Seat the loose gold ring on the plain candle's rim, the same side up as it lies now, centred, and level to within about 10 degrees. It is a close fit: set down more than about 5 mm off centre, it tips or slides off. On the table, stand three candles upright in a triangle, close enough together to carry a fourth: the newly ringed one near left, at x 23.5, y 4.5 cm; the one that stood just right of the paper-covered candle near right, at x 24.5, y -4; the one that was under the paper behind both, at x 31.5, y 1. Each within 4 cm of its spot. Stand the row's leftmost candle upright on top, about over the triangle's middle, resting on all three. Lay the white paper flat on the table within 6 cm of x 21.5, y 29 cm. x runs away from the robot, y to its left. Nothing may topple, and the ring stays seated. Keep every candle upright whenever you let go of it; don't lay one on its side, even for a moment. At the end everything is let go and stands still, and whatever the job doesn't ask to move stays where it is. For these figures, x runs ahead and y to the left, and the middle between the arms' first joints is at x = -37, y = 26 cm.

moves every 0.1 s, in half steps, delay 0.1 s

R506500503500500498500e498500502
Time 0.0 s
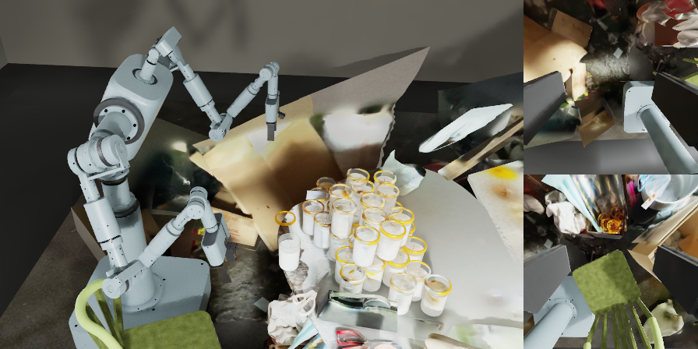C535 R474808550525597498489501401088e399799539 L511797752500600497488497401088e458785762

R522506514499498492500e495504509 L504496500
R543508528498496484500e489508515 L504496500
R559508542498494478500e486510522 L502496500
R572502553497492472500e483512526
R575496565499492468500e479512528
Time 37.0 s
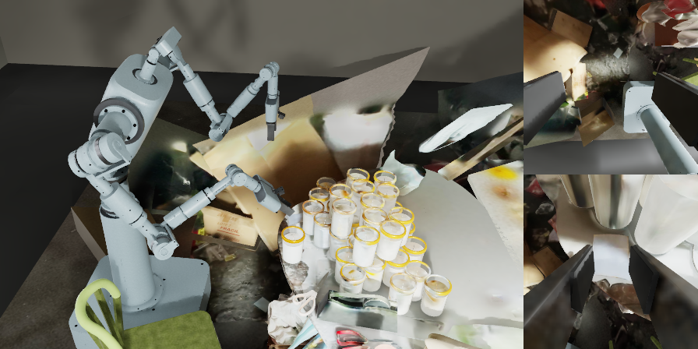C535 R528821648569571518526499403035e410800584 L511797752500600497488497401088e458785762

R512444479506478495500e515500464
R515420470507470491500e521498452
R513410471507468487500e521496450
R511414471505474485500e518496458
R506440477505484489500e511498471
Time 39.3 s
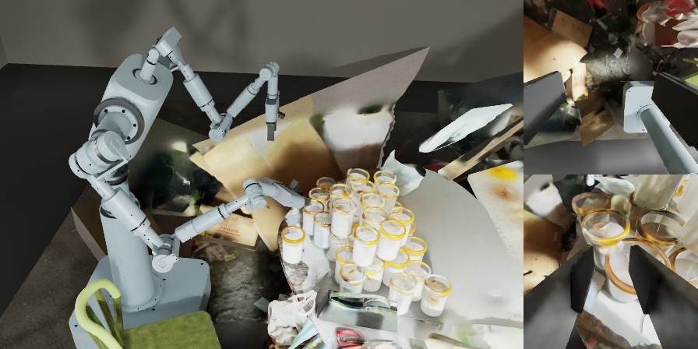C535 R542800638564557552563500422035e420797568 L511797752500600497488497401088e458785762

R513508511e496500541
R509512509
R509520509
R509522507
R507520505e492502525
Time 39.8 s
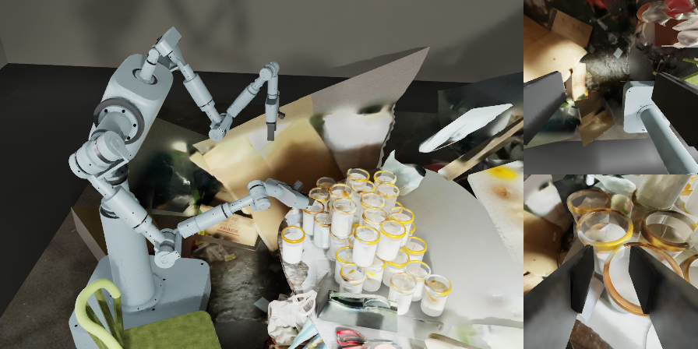C535 R546804641564557552563499423035e421796574 L511797752500600497488497401088e458785762

R507518505e489502529
R505512506
R500504502500500500464
R500502500500500500464
R500502500500500500482
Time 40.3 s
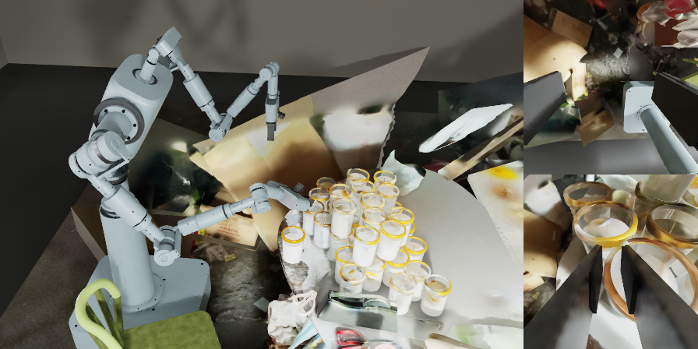C535 R547807642564557552564499423014e420796578 L511797752500600497488497401088e458785762

R500500500500500500486
R500500500500500500486
R500500498500500500486
R496490498
R492478499
R492472501e498498518
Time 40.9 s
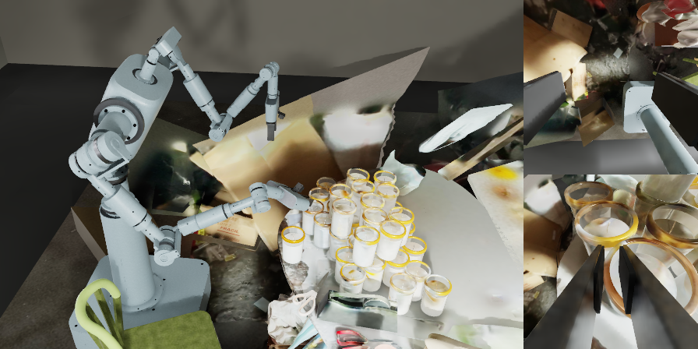C535 R546807642563558551564499423014e419796578 L511797752500600497488497401088e458785762

R492472499e498498520
R492470501
R494476501
R498486500
R500494500
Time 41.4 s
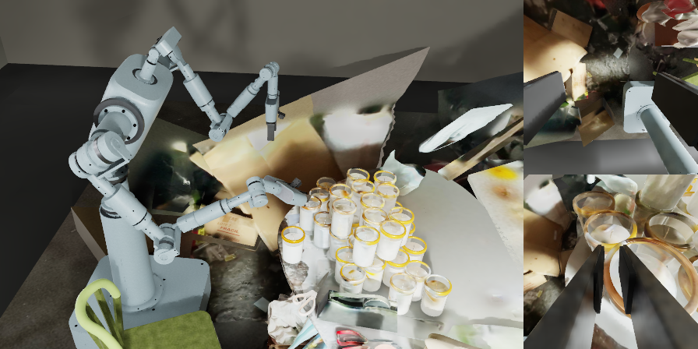C535 R543801642563559551564499423014e419796581 L511797752500600497488497401088e458785762

hold
hold
R498482498e504498504
R489442493500498498490e515492509
R477398486500494498490e528484515
R464370478500494498490e536476520
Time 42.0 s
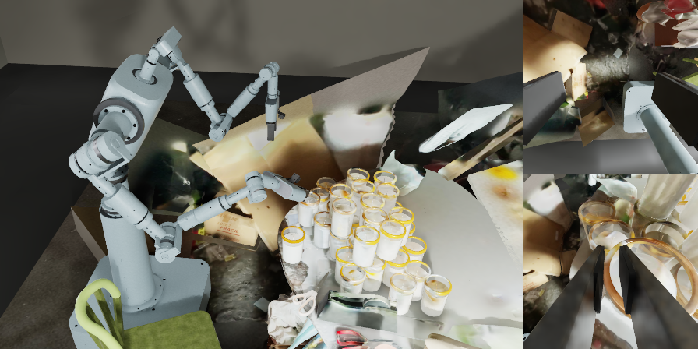C535 R541793640562559552565499424014e421795582 L511797752500600497488497401088e458785762

R455370472500496498490e536476520
R457396474e530478517
R470436481500498498490e517486512
R489474491e507494505
R500494498
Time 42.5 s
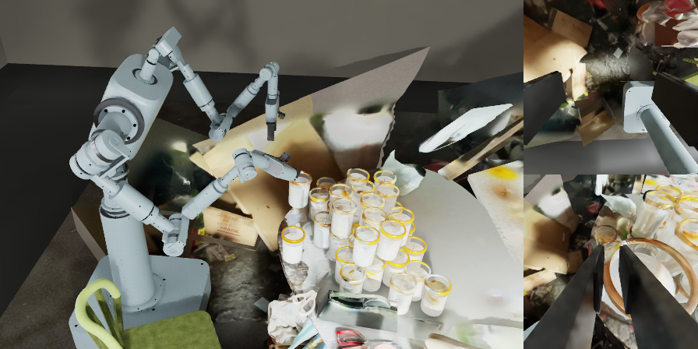C535 R532769635561559554567499426014e429790586 L511797752500600497488497401088e458785762

hold
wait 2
R501508486498496500490e503500490
R505526445494490505490e514498462
R507542391491482509490e527494427
R503536347493474509490e534486398
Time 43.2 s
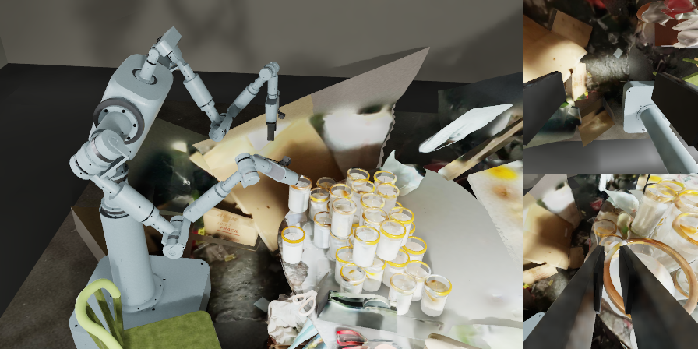C535 R532772627555562556572498431014e431789580 L511797752500600497488497401088e458785762

R494514322498470504490e534480382
R484486317502470496490e528472379
R475464330505472489490e521470387
R474458364507478489490e513472408
R481468415505488491490e506480443
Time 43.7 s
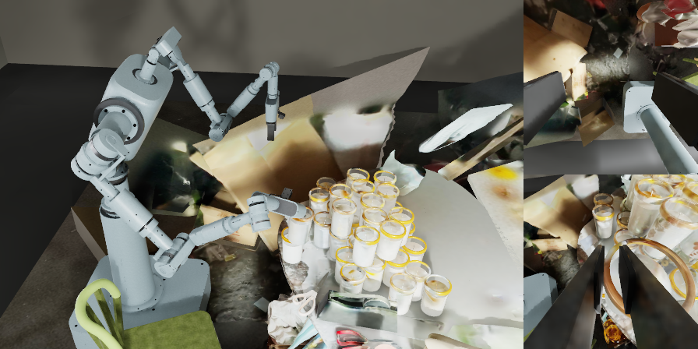C535 R527770581538560570589496455014e437784553 L511797752500600497488497401088e458785762

R492486465502496496490e502492478
R499498494
hold
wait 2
R504540500e480516502
R508630501502498500490e438548506
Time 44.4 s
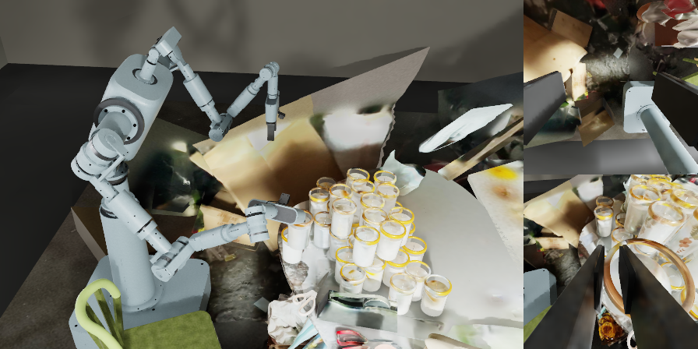C535 R526769577539559571590493456014e436783547 L511797752500600497488497401088e458785762

R498702500e404566510
R486676499500502504490e416554508
R484586502e458524504
R494518501
hold
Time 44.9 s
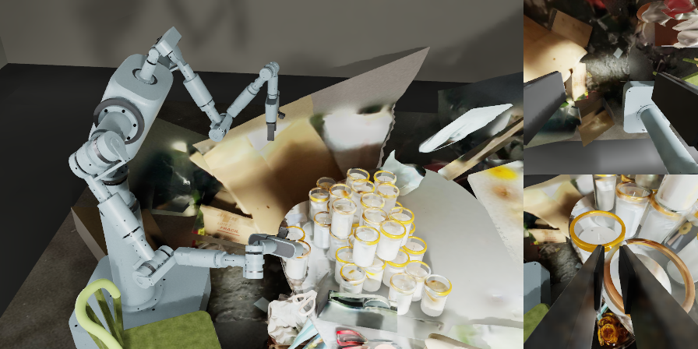C535 R525802577538559571590495456014e422793549 L511797752500600497488497401088e458785762

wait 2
R500512500
R502522498
R500526500
R500516500
R500512500
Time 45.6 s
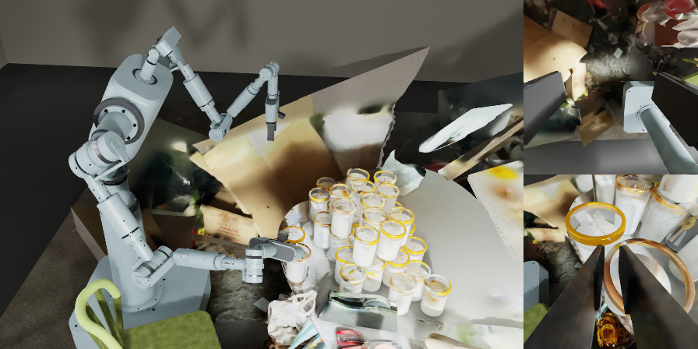C535 R526806576538559571590495456014e421793549 L511797752500600497488497401088e458785762

R500512500
R498510500
R498510500
R500506500500500502516
R500502500500500502516
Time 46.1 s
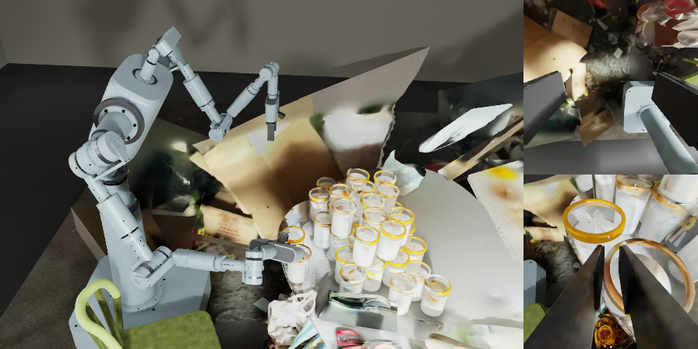C535 R526807576539558572590493457016e420794549 L511797752500600497488497401088e458785762

R500502500500500500511
hold
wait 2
R498490498500500502506
R495476494500500502506
R497472492
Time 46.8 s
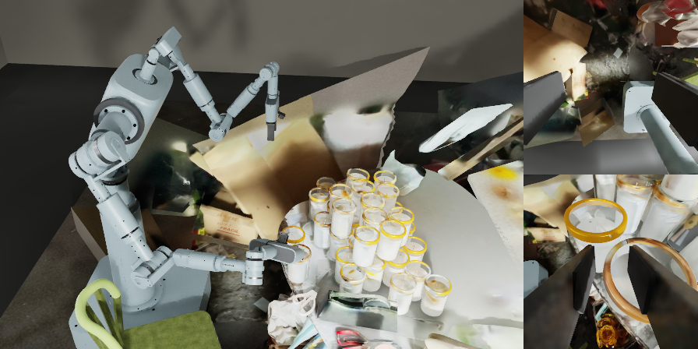C535 R526806577538558572590494457034e421793549 L511797752500600497488497401088e458785762

R499474494
R497472494
R497474494
R500486496
R500496498
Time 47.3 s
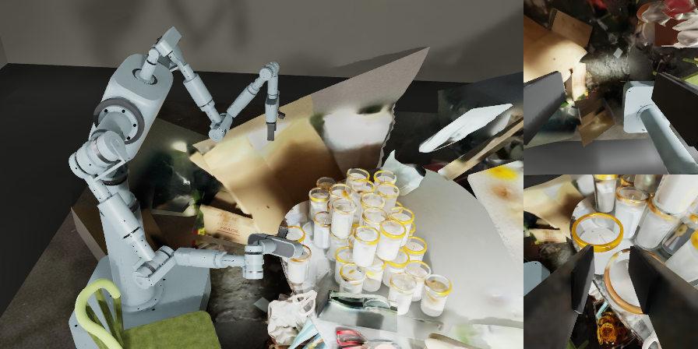C535 R525800575538558572590494457035e423792548 L511797752500600497488497401088e458785762

hold
hold
R523498564500502502500e510504535
R557486685500506504500e528504598
R554472718502506502500e529500612
R520478619e514498559
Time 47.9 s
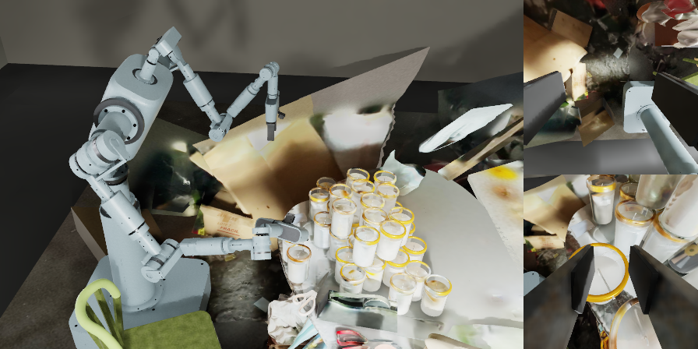C535 R532797597540559570588496453035e426792557 L511797752500600497488497401088e458785762

R503494526
hold
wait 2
R511504527e505498514
R537516593502504504500e517492553
R557522669505506506500e525482592
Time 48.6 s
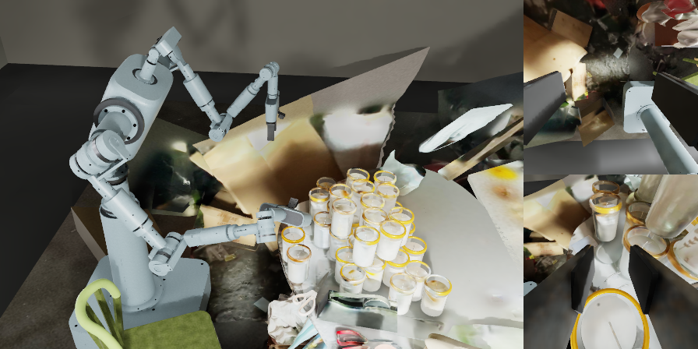C535 R537796610541558570587496452035e428792567 L511797752500600497488497401088e458785762

R556518714502504504500e527474612
R539508705e523472604
R518500641500500500500e513478569
R504498558e503492528
R499498512
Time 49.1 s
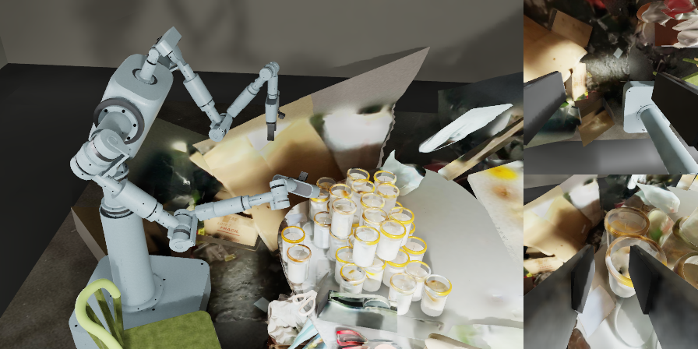C535 R547799653542558570586498449035e433786588 L511797752500600497488497401088e458785762

hold
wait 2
R507506507
R512512517
R514512521
R512510519
